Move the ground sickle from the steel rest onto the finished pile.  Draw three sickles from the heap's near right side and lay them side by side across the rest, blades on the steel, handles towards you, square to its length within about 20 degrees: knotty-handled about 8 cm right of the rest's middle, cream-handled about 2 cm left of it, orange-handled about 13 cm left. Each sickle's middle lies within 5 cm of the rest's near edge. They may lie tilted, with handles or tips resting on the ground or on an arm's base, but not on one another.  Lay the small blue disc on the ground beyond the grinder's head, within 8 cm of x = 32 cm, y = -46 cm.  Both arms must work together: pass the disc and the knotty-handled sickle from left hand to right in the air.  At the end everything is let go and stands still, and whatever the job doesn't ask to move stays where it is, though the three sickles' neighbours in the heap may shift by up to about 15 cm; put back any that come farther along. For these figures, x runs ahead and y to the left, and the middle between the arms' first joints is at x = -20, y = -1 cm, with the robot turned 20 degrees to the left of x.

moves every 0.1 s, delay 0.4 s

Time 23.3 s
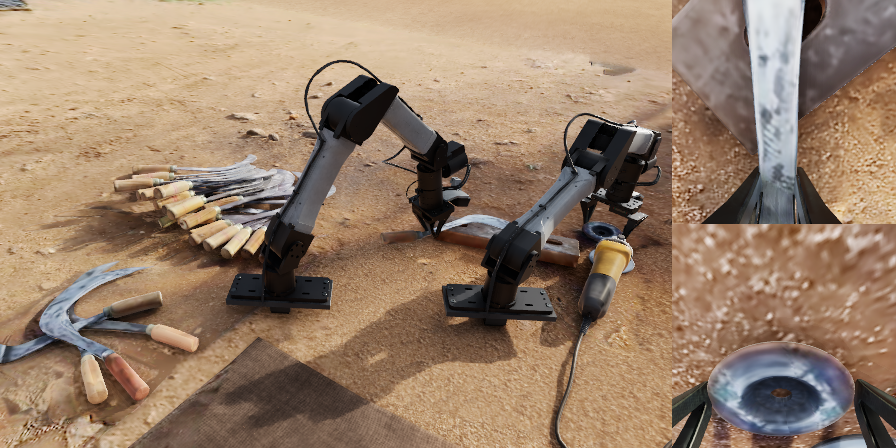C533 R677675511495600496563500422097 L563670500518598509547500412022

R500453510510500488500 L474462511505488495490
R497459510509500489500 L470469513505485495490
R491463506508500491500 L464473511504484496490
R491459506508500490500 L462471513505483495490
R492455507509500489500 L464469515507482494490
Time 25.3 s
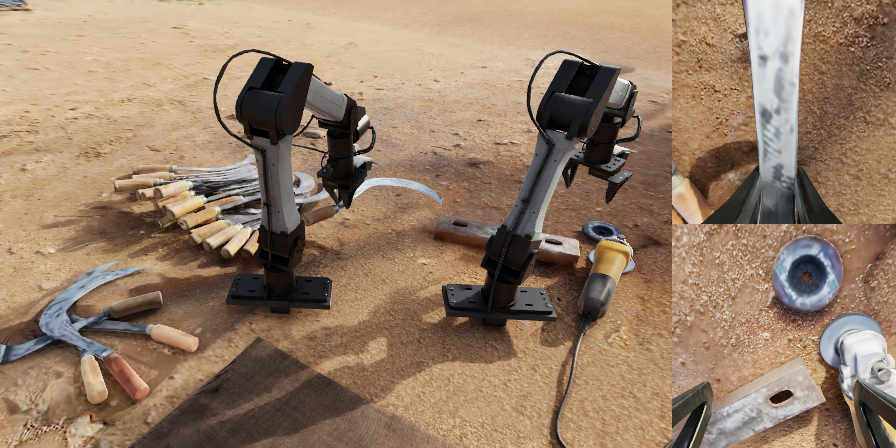C533 R654640504513599511563500422097 L503649501506599515588502452022

R504483504504500494500 L457480506505487500490
R503484504504500495500 L458480505505487500490
R502488503503500496500 L458479506505488500490
R501494502 L459477508506488500490
L458475509508488500490
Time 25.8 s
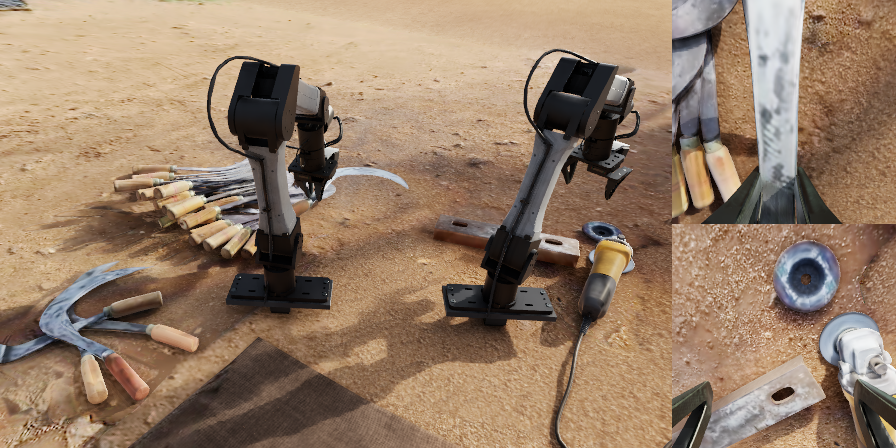C533 R654638505516598512562500422097 L485644502502599517595503470022

R500502500 L458472510509488500490
R500502499 L459471511510488500490
R500502499 L459472508510488500490
R500502500 L459473505509487500490
R500502499 L462475503509488501490
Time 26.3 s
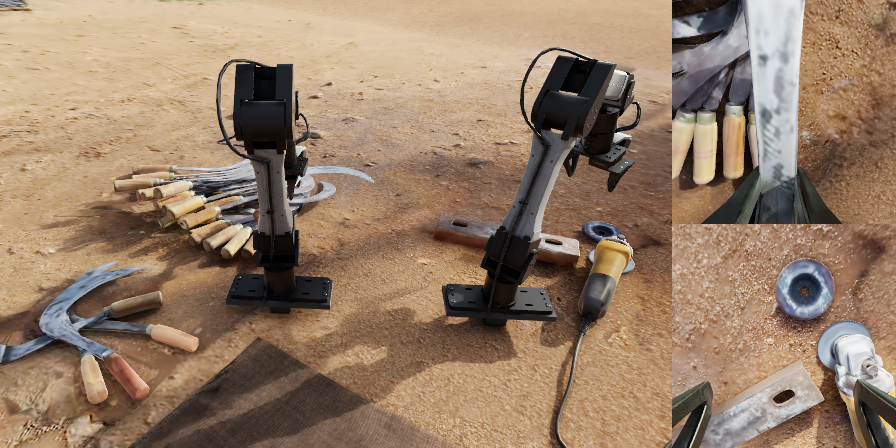C533 R655634506520597515562500422097 L468643500498599513599503486022

R500502499 L462475500509488501490
R500502500 L462476497509488502490
R500502500 L463476496509488502490
R500502500 L462477493509488502490
R500502500 L462477490509488503490
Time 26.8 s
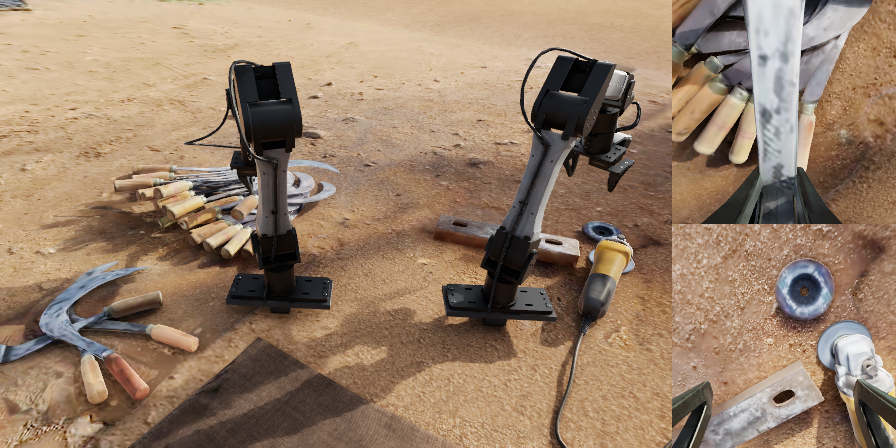C533 R655634506520597515562500422097 L452640498495599514600504504022

L462478489509488503490
L463478486509488504490
L463479485509488504490
L464479484509489504490
L464481482508488505490
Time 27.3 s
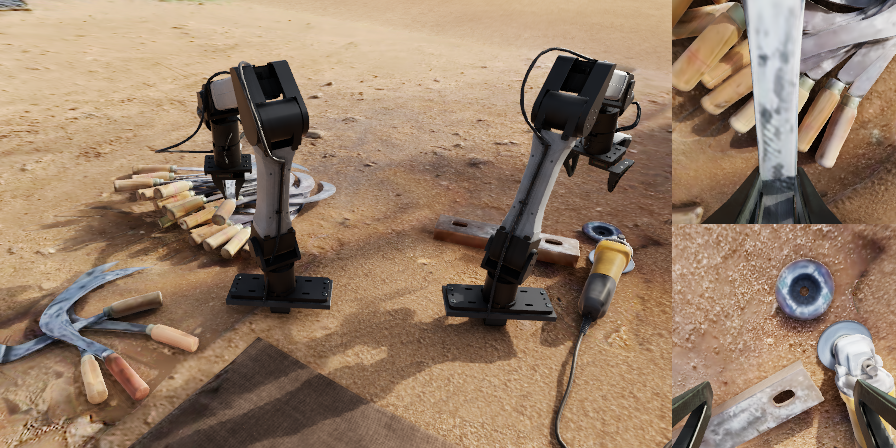C533 R655634506520597515562500422097 L437639490493599512597504522022

L465482480508488505490
L466482482508489505490
L467484479508488506490
L468487477507488506490
L470488479507489506490
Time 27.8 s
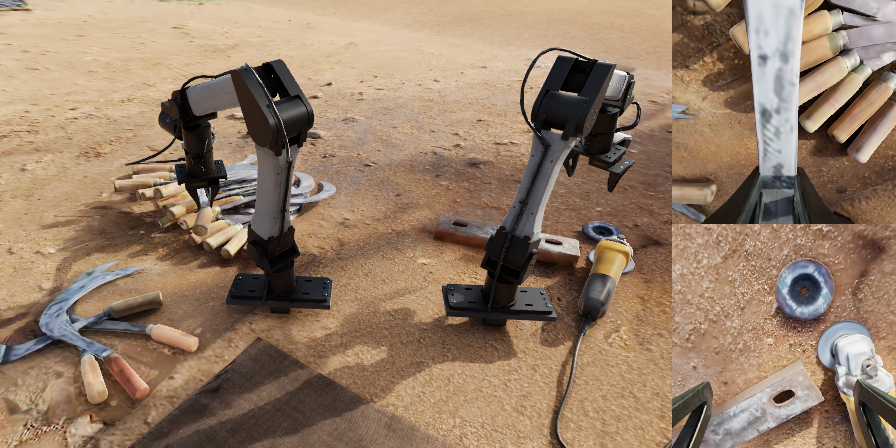C533 R655635506520597515562500422097 L425639478491599511592504539022

L472491476507488507490
L475495473506488506490
L478497473506488506490
L481500470505488506490
L483501469505488506490
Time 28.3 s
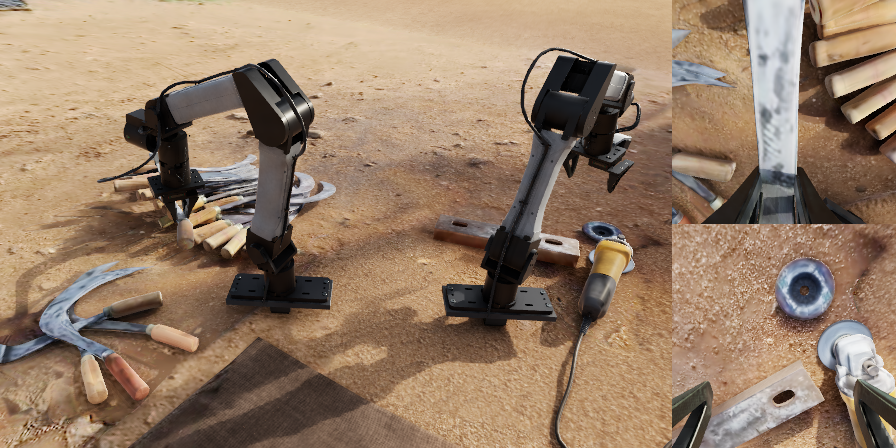C533 R655635506519597515562499422097 L414639464487599510583505556022

L484502469505489507490
L484502467504488507490
L483502467504488508490
L483501467504488508490
L483502465504488508490
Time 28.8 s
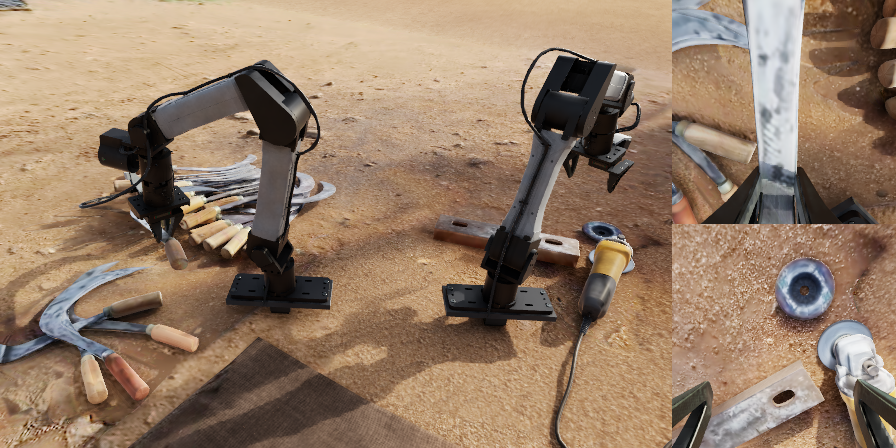C533 R655635506519597515562499422097 L411643450486599507573505568022

L483504464504489507490
L483506465503489507490
L483507464503489507490
L483506464503488507490
L482504465502489507490
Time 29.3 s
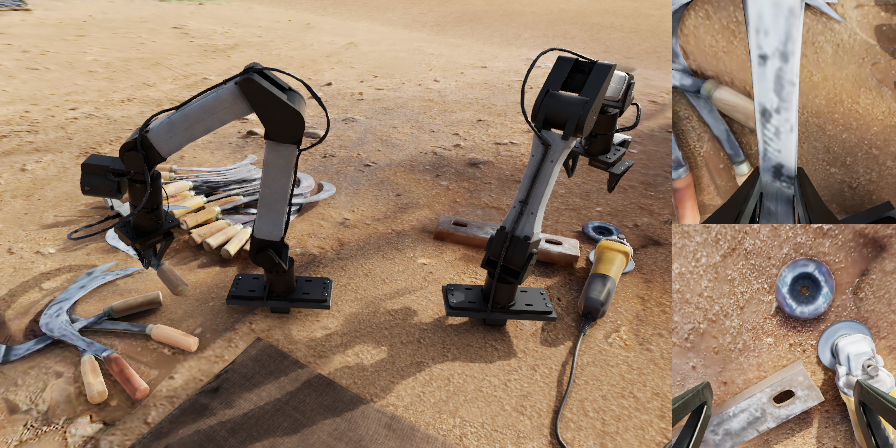C533 R655635506519597515562499422097 L409647434483598505560507580022

L483501476502492508490
L483498480502494508490
L483496482502494508490
L485497481502493507490
L485496482501494507490
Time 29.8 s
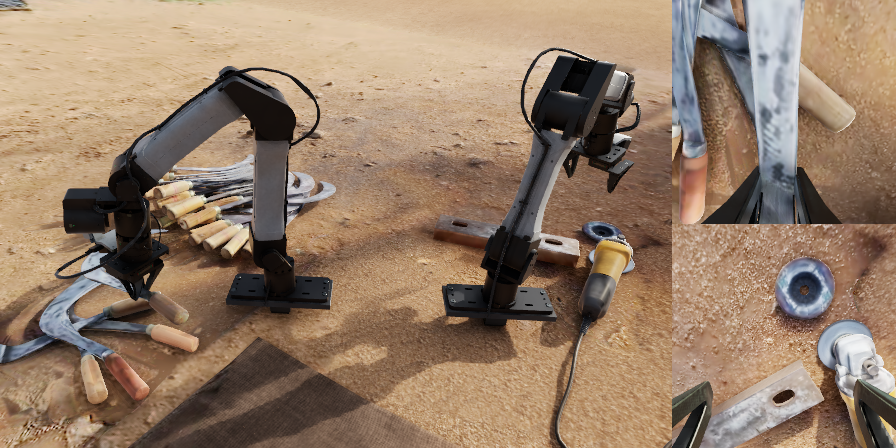C533 R655635506519597515562499422097 L407653420483599502547506588022

L483493485501495508490
L483491487501495508490
L483491487501495508490
L483490487501495508490
L482490487501496508490
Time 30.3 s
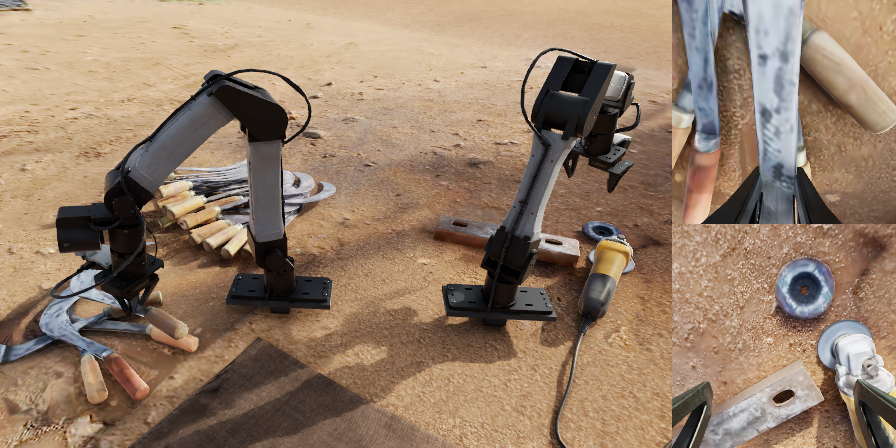C533 R655635506519597515562499422097 L407656414483598501542507591022

L482489488501496508490
L481487490501497509490
L482486493501497509490
L482486494501498509490
L482486495501498508490
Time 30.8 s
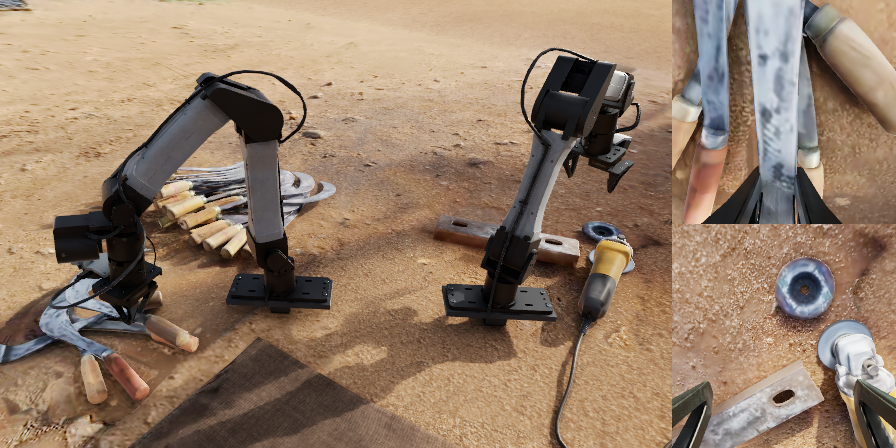C533 R655635506519597515562499422097 L407658410483599500538506592022

L483486495501498508490
L483486495501498508490
L486488496501498507490
L490492498500499505490
L495495500500499503490
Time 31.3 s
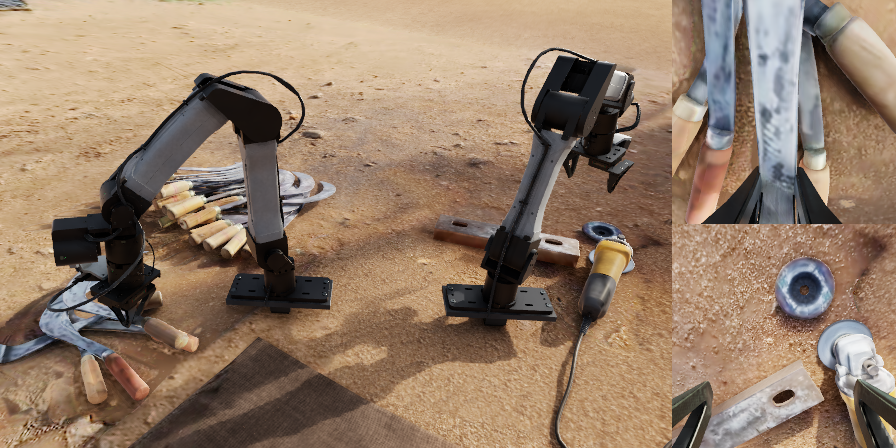C533 R655635506519597515562499422097 L406658410482598500538507592022

L498497500
L499497500
L499497500
L499497500
L499497500
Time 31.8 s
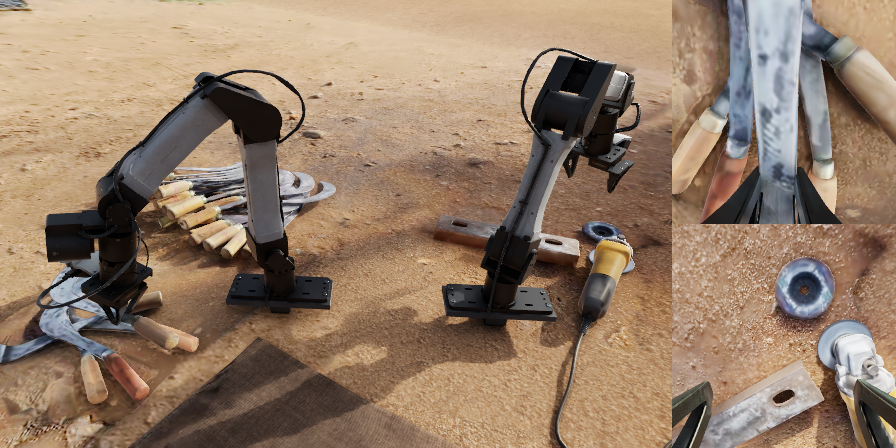C533 R655635506519597515562499422097 L402655409477597501536508593022

L500498500
hold
hold
hold
hold
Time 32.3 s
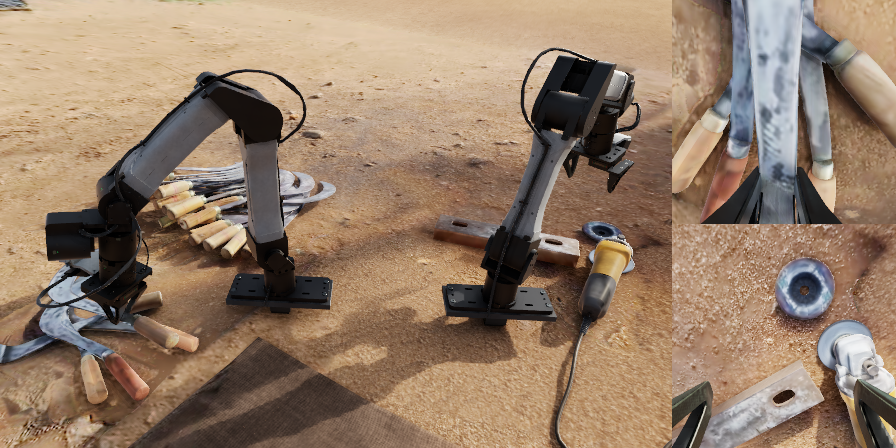C533 R655635506519597515562499422097 L402655409476597500535508593022

L498505501
L496509501
L491517503
L488525505
L488532506501500497490
L491535505501499497490
L495532503
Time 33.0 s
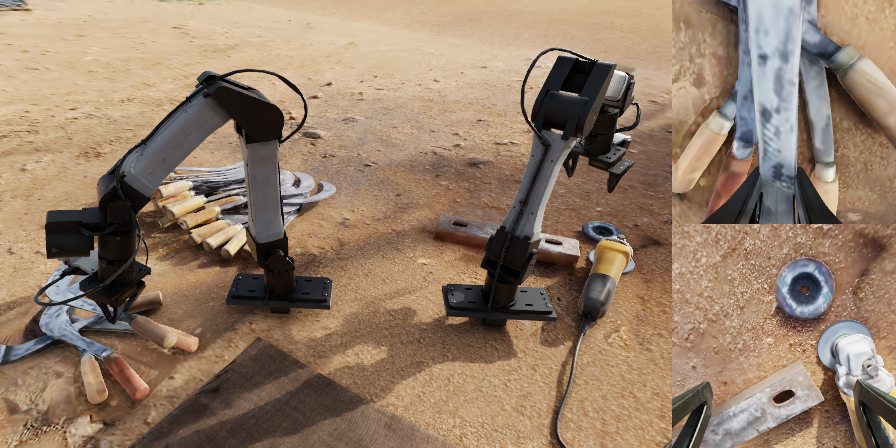C533 R655635506519597515562499422097 L400655408473596500535510593022

L499531502
L502530502500499497490
L504530501500500497490
L505524501500500496490
L506518502500500496490
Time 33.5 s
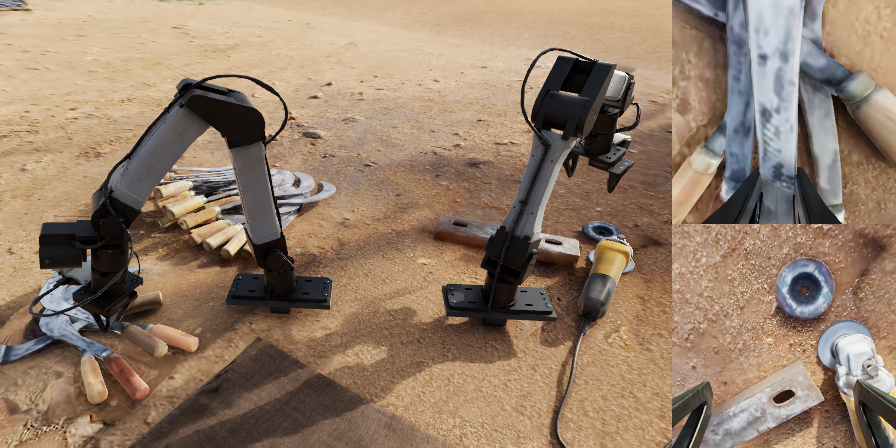C533 R655635506519597515562499422097 L395663410473596500535509593022

L507514502500500496490
L507513502500500496490
L508513502500500496490
L508513502500500496490
L509512503500500496514
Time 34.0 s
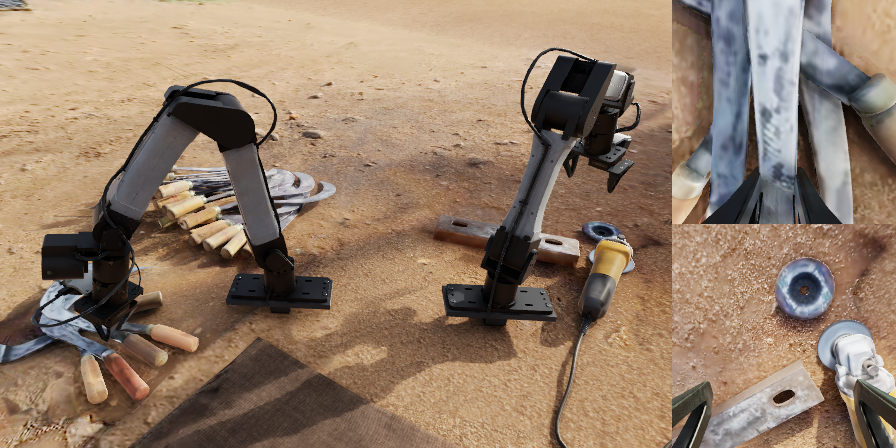C533 R655635506519597515562499422097 L394667410472596500535510593022

L507509502500500496514
L504504500499500498512
L504504499
L506504500
L506504500
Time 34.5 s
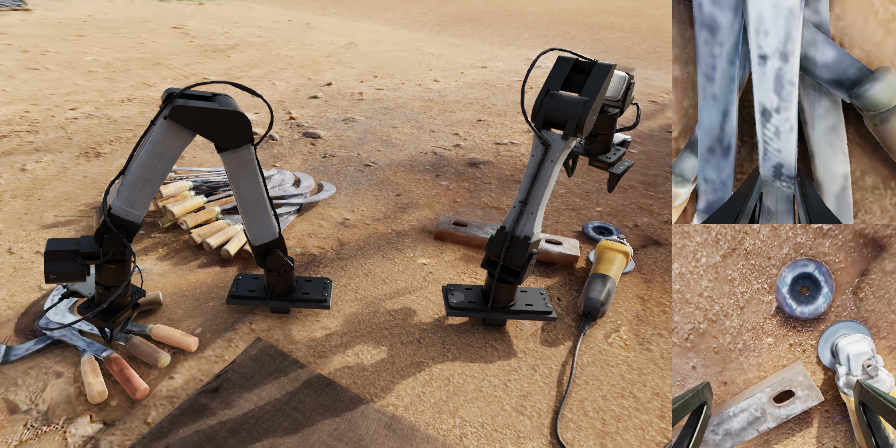C533 R655635506519597515562499422097 L395669410474596501535509593034

R492500500 L506495500
R485500501499500501500 L506487500
R471500502499501502500 L506473501
R458500501498502503500 L505458500
R451498498497503503500 L505448497500505501500
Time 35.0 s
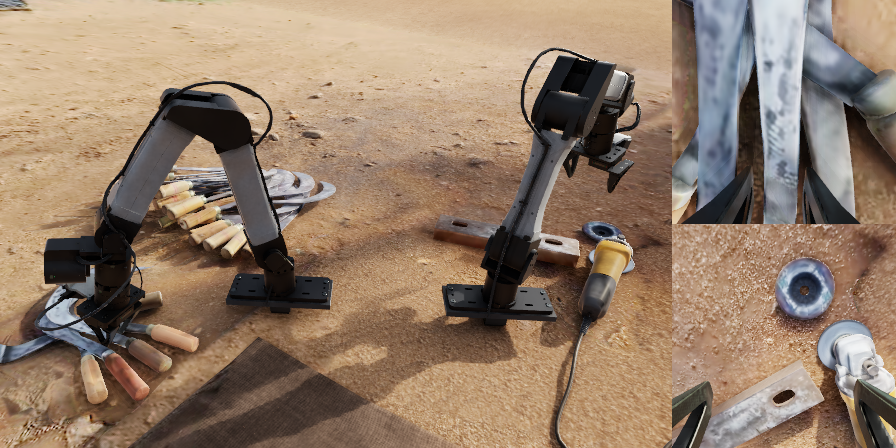C533 R655635506519597515562499422097 L395669410474597500535509593034

R451493497498505502500 L507445494499509502500
R454492496498506501500 L514454496499517501500
R454494494497506502500 L520462498500523499500
R454496494497506502500 L519474512501528499500
R454497493497506502500 L514481525501531500500
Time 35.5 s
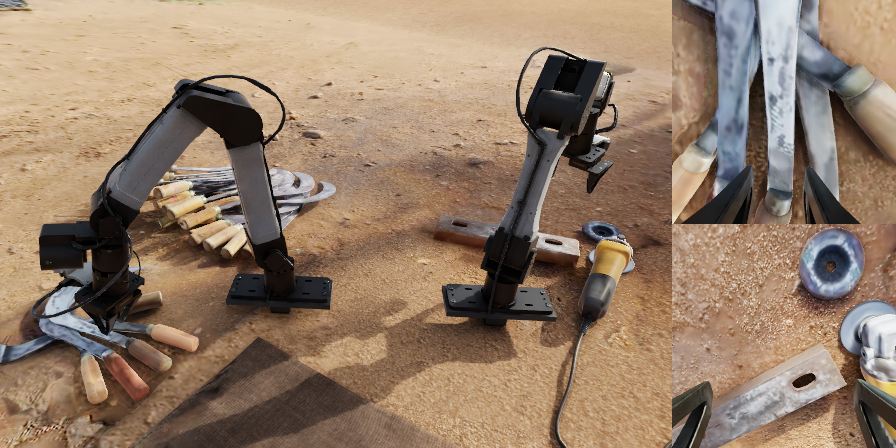C533 R640636509515598513563500423097 L396658410475597500537510592034

R454497493497507502500 L510488537501532502500
R455496493497507502500 L509493544500533503500
R456496493497507501500 L510497548501532502500
R456497492496507501500 L510498546501531502500
R456497491496507502500 L508498544501530503500
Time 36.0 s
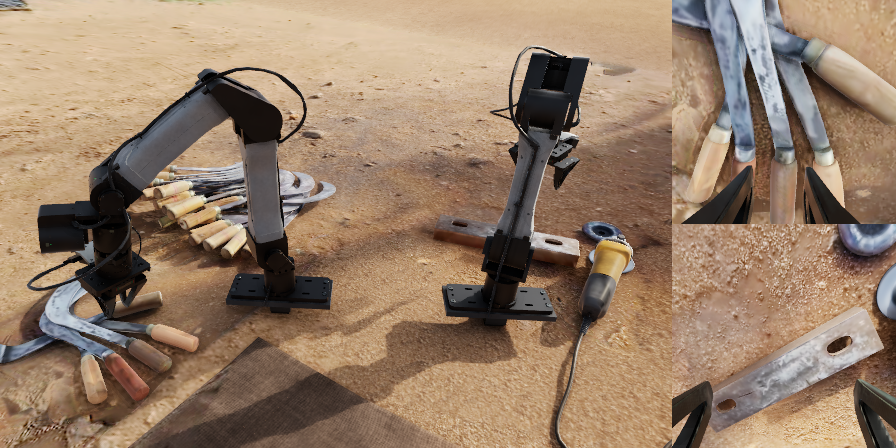C533 R622635511511599510562501421097 L402650412478597505562510578034

R457497491496507502500 L508498544501530503500
R457497491496507502500 L508498544501530503500
R456496492497507502500 L506497544502530503500
R456496493497507502500 L507498543502529504500
R456495495497507502500 L507498543502529504500
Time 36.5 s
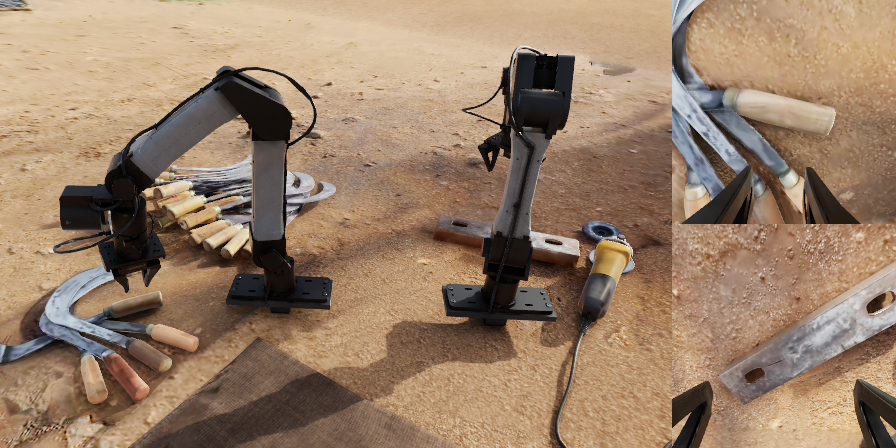C533 R603635513508599507559501419097 L405652430482598512587510549034

R457495497498507503500 L507498543502529504500
R457496498497507503500 L506498543502529504500
R457500497496507503500 L506498543503529504500
R456502497495507503500 L507500543503529503500
R456502496495507503500 L508502543503529502500
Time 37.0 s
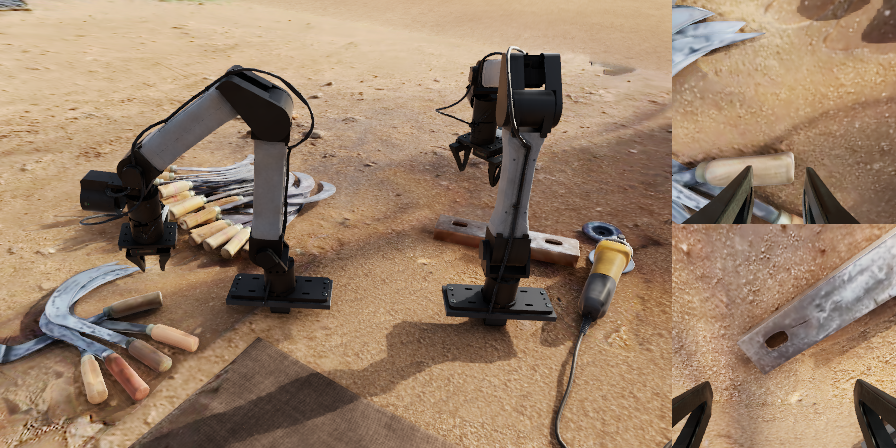C533 R585634513505600504557501418097 L408654446487598518599511513034

R457500496495507503500 L508503543503529501500
R457500496495507503500 L506501543503528501500
R457500496495506503500 L504499544504528502500
R457501496495506503500 L501496545504529503500
R458502496495506503500 L501496546505529503500
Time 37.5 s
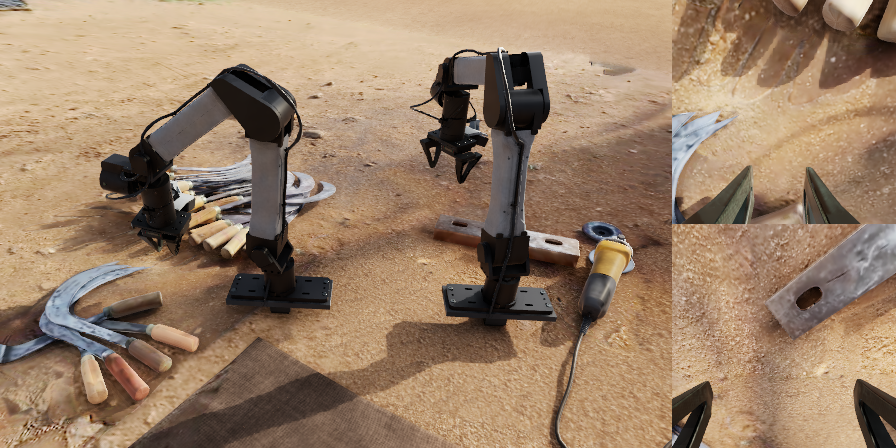C533 R564633515500600502554502416097 L411656464493597522595513473034

R473502494495506501500 L499495532504521503500
R476502494495505501500 L500495529504519502500
R478501494495505501500 L501494527504518502500
R477501495496504501500 L501495529504518501500
R483502493496503500500 L502495523504514500500
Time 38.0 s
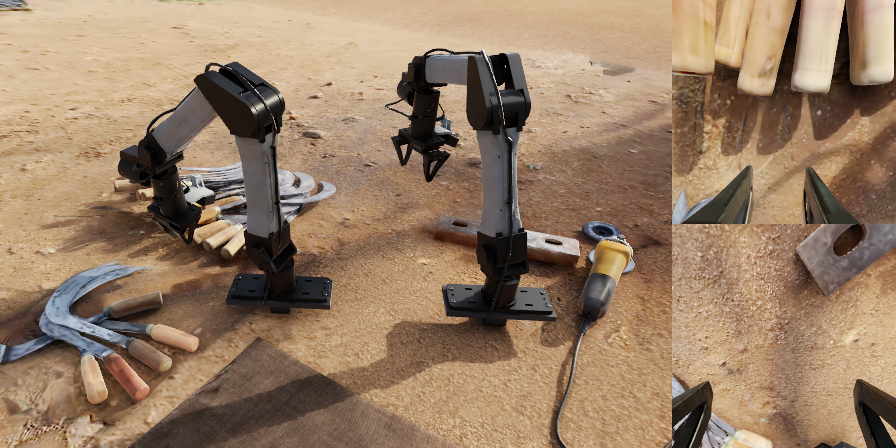C533 R548633517496600500551503414097 L413658478499597523582514445034

R487502492495503499500 L500494514504508500500
R490502494496503499500 L499493508504505500500
R489502495496502499500 L499492506504503500500
R490502493496501499500 L499492506504503500500
R491502493496501499500 L499492506504502500500
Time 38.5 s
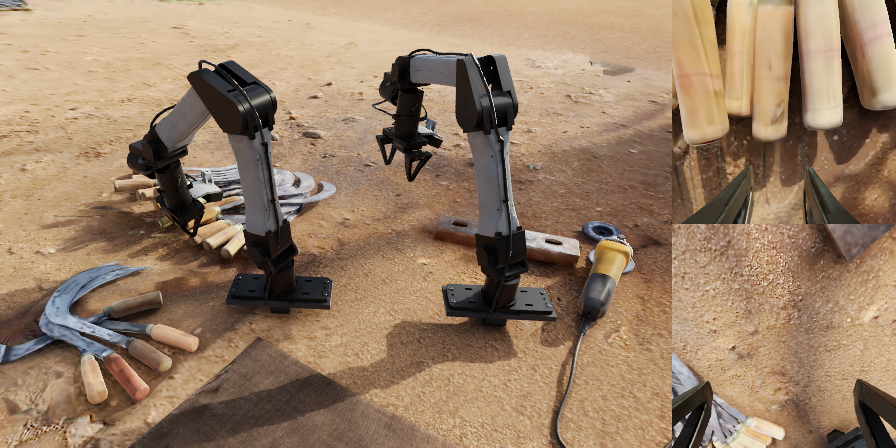C533 R540633517493600499548502412097 L414659485502597524572515432034

R493502493496502499500 L499493505503502500500
R493502493496502499500 L500495503
R493503494496501499500 L501497501
R495503494497501498500
R498503493497501498500
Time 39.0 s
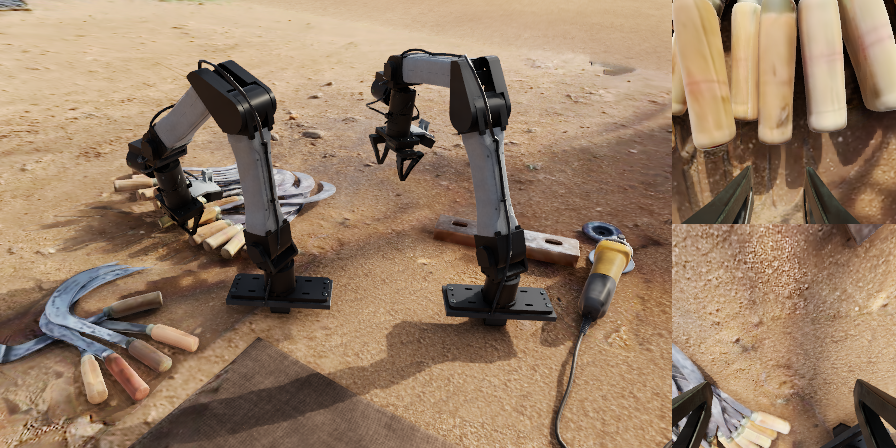C533 R535633518492600498547502412097 L413658486502596526570517431034

R501503493497501498500
R502502493497501498500
R502502493497500498500
R503502493497500498500
R502502494497500498500
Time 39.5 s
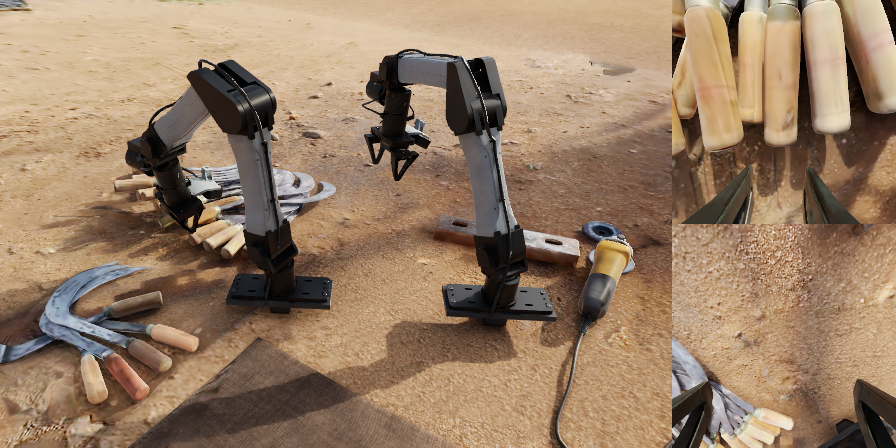C533 R533633518491600498546502411097 L413657487503596527569518430034

R501502496
R501502497
hold
hold
hold
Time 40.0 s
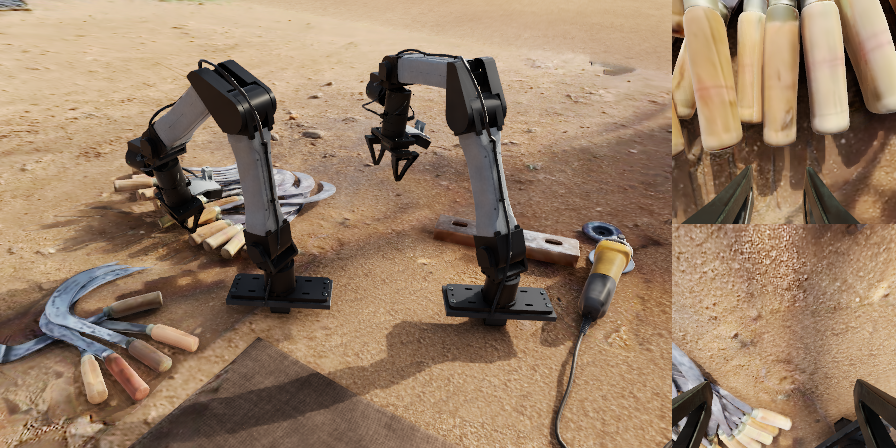C533 R533633516492600495546499411097 L413657487503596527569518430034

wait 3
L498505500
L497510501
L495520501
L494530502
L497536502
L500537502
L501531503
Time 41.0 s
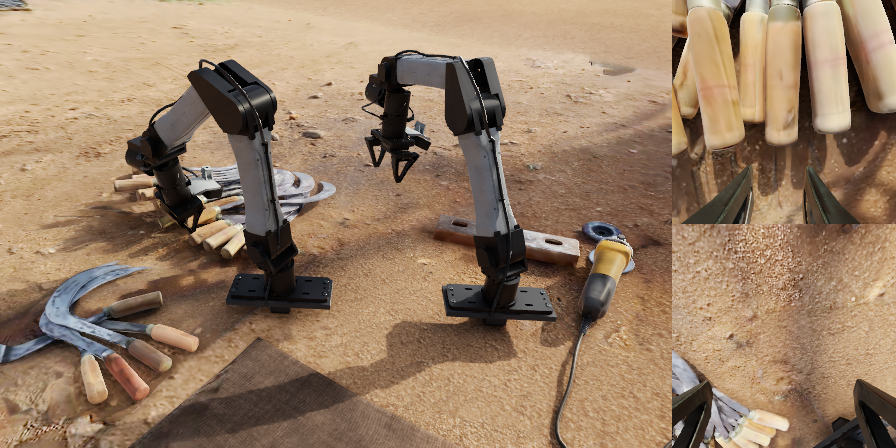C533 R533634516493600494546498411097 L413657488501596528569519430034

L501527504
L505522505
L509519505
L509517504
L508515503499499497500
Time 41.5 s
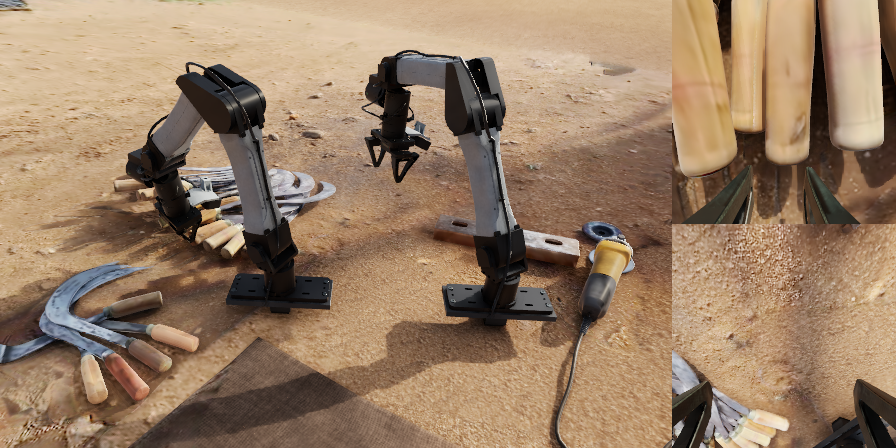C533 R533634516493600494546498411097 L410666489501596528569520430034

L508514503500499497500
L507514502500499497500
L507514502500500497500
L507513502500500497500
L506511502500500497500
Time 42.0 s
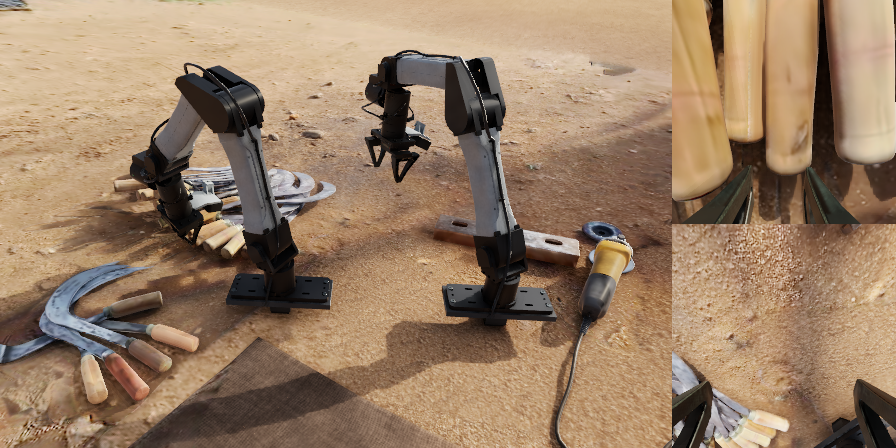C533 R533634516493600494546498411097 L411667490500596527569520430034

L503506502
L501501500500499499465
L499499499500499500465
L499499499500500500471
L499499499500500500471
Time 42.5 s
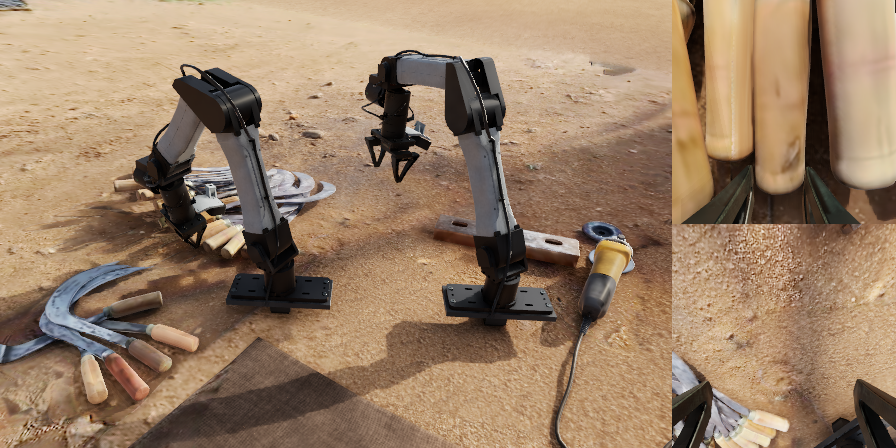C533 R533634516493600494546498411097 L413671490503596527569518430034

L499499499500500500471
L496498496499500501490
L493497493498499501490
L486496485497499503490
L479494478495499505490
L475492469493497506490
L470491461490496508490
L468491449487494509490
L465490439484492511490
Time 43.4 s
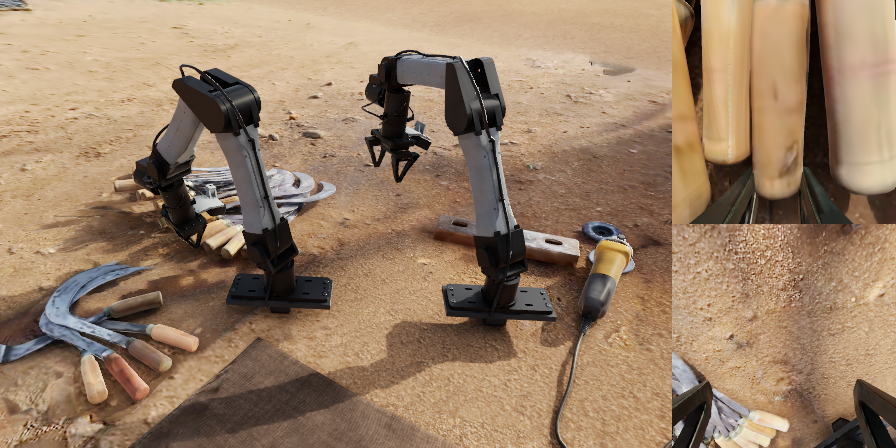C533 R533634516493600494546498411097 L413671490504596529569518430030

L465490430481490512490
L467489425479489513490
L469490424477489514490
L470491423477489514490
L471494434477491514490
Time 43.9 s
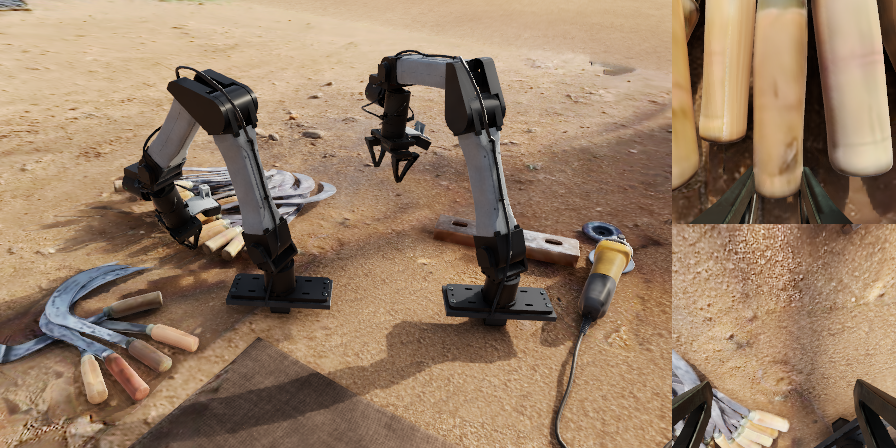C533 R533634516493600494546498411097 L411669483508594532572517433029

L476494440479493512490
L482493447482495509490
L487496453484495506490
L494499463487497502490
L502504484491501498490
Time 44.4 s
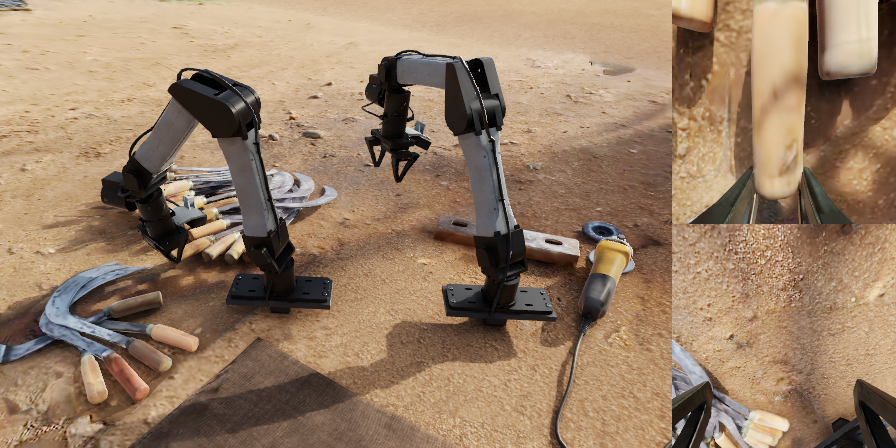C533 R533634516493600494546498411097 L407667468500597523578514439029

L507508497495502495490
L506508496495502495490
L506506495495501496490
L505504494495502497523
L505504494495502497523
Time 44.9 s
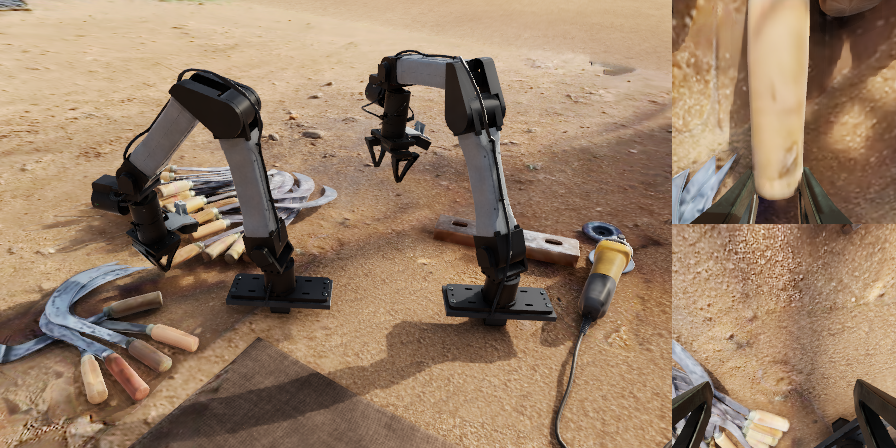C533 R533634516493600494546498411097 L404667461496598518581513443029

L505504494495502497521
L504502494495502498500
L503500495496501499500
L501499497
L502499502500501498500
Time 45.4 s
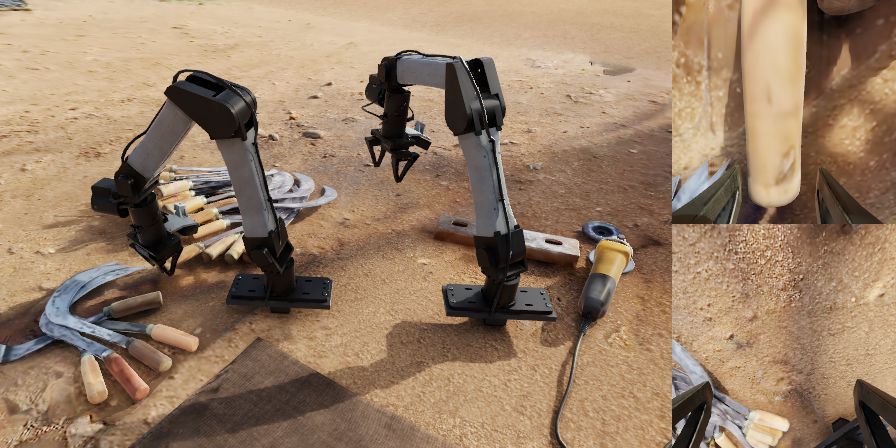C533 R533634516493600494546498411097 L404668461499599516582510443051

L503499506502501498500
L506500515504500495500
L510501522507500493500
L512502528509499491500
L514501530511497490500
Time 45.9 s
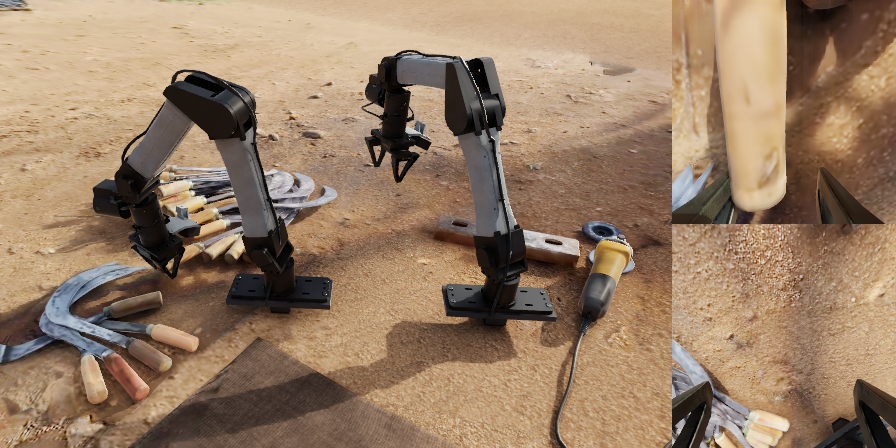C533 R533634516493600494546498411097 L406669460501599513581506442051

L510500523509496492500
L509499522509496492500
L508499521509496492500
L509499522508497492500
L508498518507497494500
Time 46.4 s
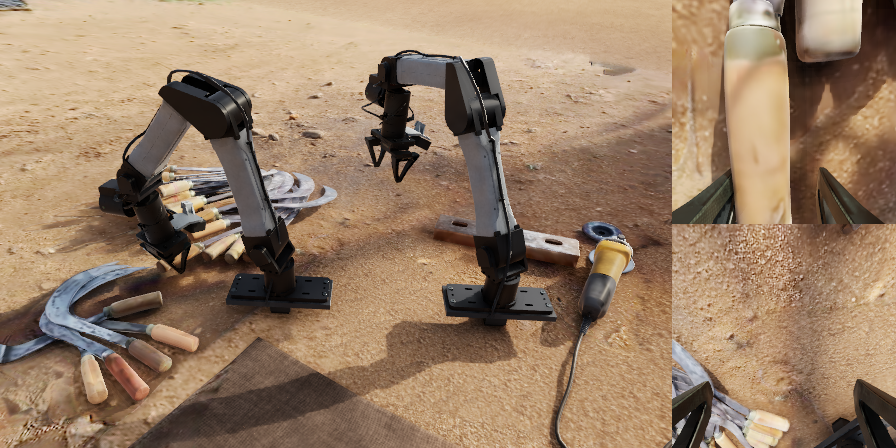C533 R533634516493600494546498411097 L410670467510598518580503440051

L507498516507497494500
L506498514506496495500
L506498514506497495500
L506498515506497495500
L506498515507497495500
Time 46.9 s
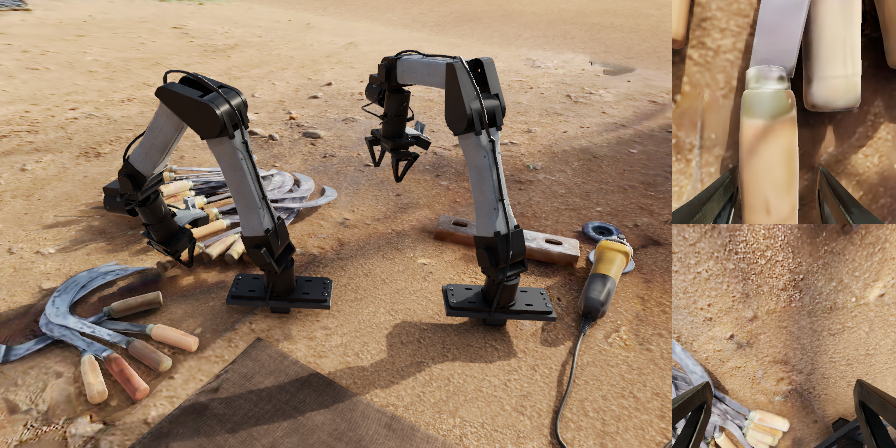C533 R533634516493600494546498411097 L412671472516596523581500441051

L505499515506497494500
L504498512506497495500
L503498510505497497500
L502497507504497498500
L502497506504498498500
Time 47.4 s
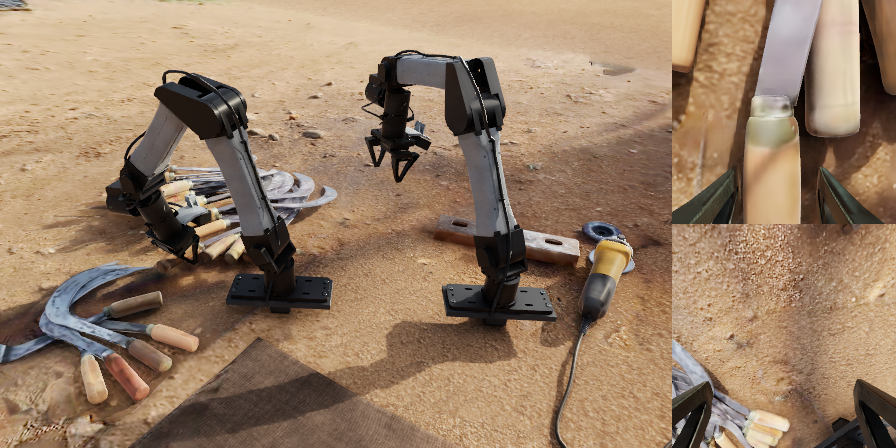C533 R533634516493600494546498411097 L414671475520594526582499442051

L502497506504498498500
L502497506504498498500
L501498505503498498500
L501498503
L500499502
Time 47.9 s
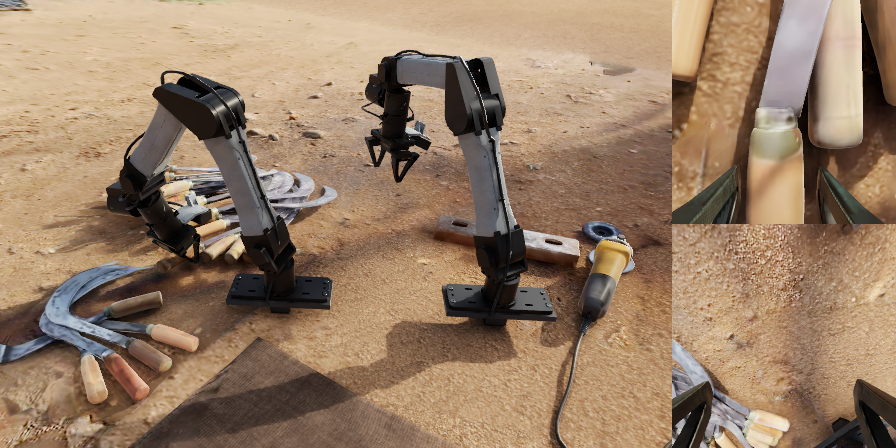C533 R533634516493600494546498411097 L414671476521594528582499443051

hold
hold
hold
hold
L499500499500500501460
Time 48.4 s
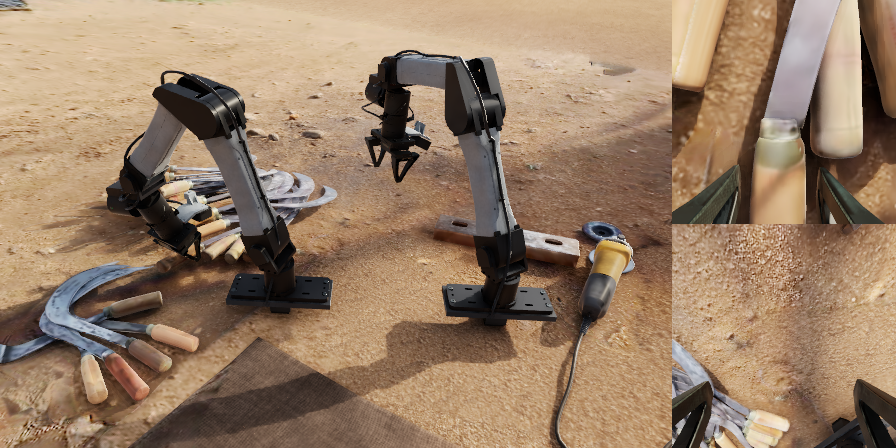C533 R533634516493600494546498411097 L415671478522592531583499444051

L500500499500500500460
L500500499500500500466
L500501500500500500472
L500501500500500501472
L500500500500500501472
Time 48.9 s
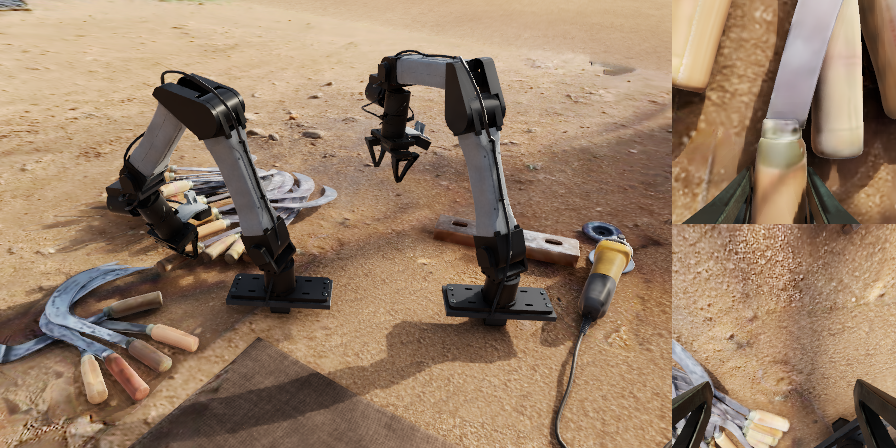C533 R533634516493600494546498411097 L415670478522592531583499444028

L501497498497501499490
L503493496494502497490
L510488492492505496490
L517486487490508494490
L528486483491511494490
L535485480491514495490
L541482480493518497490
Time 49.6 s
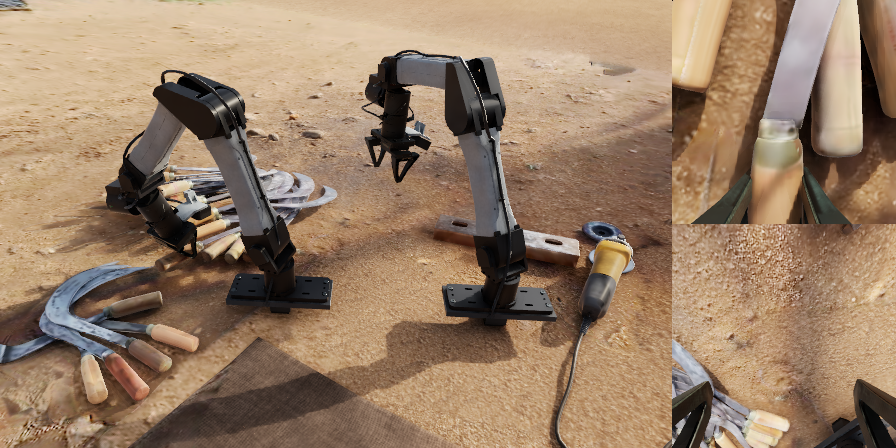C533 R533634516493600494546498411097 L414669478523593529582497443028

L545482480495520498490
L552483481496521496490
L555485483496522496490
L560486488498524495490
L569487491498527492490
